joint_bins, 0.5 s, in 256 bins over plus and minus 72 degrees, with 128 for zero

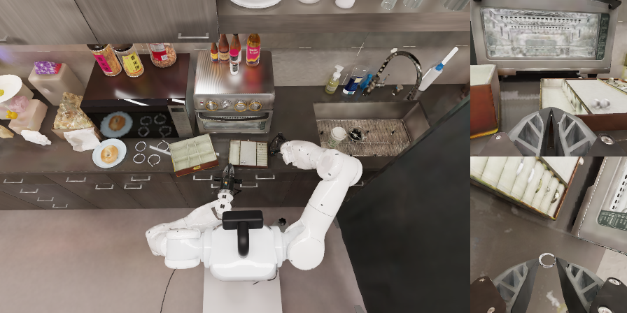R joints 40 -66 -78 -100 47 11 -2, 568 -214 77, 65 10 -75, 69 32 65, 21. L joints 75 -55 -23 -105 -31 -9 55, 462 48 29, 99 -13 -6, -13 -99 0, 0. Camera -128 20 1253, 47 0 -88, -1 -100 -1

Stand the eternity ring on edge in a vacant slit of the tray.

137 85 120 123 83 109 141 51 128 128 128 128 128 128 128 0
